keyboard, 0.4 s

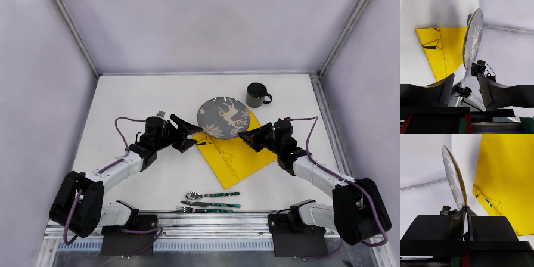R 147 822 481, -50 47 73, 27 88 -38, 5. L -34 795 465, 68 42 61, 31 -91 28, 65. Camera 956, -2 86 51, 100 2 0

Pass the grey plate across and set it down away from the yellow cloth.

R> a1 x5 L> x1
